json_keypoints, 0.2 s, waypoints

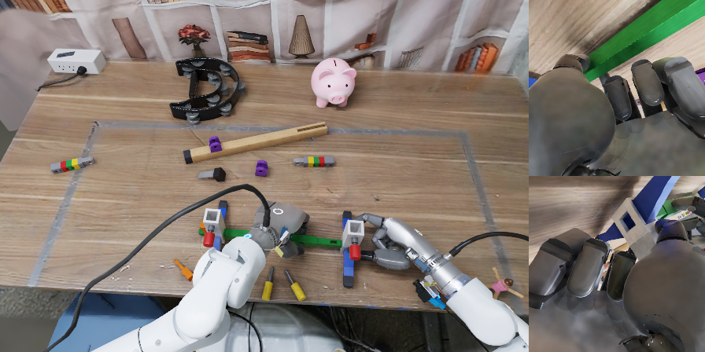R 412 -180 54, 6 85 -53, -100 7 1, 30, tips -38 -145 234, -37 -186 234, -9 -140 134, 11 -142 126, 27 -153 114. L 421 -77 28, -2 -28 -96, 100 -7 0, 16, tips -37 156 225, -37 179 225, -13 148 138, 9 151 137, 24 157 119. Camera 111 -3 786, 53 2 -85, 3 -100 0
{"right": {"points": [404.6, -281.8, 118.0, 436.9, -182.2, 54.2, 386.7, -178.5, 54.5], "thumb": [-37.7, -145.1, 233.7], "index": [-37.2, -185.7, 234.3], "middle": [-8.6, -139.9, 134.0], "ring": [11.1, -142.1, 126.2], "little": [27.2, -152.7, 113.8]}, "left": {"points": [423.1, -42.9, 143.0, 438.6, -77.9, 27.9, 402.8, -75.4, 27.9], "thumb": [-36.6, 155.6, 224.8], "index": [-37.0, 179.4, 225.4], "middle": [-13.0, 148.4, 138.3], "ring": [9.0, 150.8, 137.3], "little": [24.0, 157.3, 119.4]}}

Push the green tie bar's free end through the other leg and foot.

{"right": {"points": [405.4, -274.1, 118.5, 422.6, -173.1, 55.3, 402.6, -171.6, 55.4], "thumb": [-37.6, -144.9, 233.8], "little": [27.1, -152.8, 113.8]}, "left": {"points": [423.1, -42.9, 143.0, 430.7, -77.3, 27.9, 410.7, -76.0, 27.9], "thumb": [-36.7, 155.5, 224.9]}}
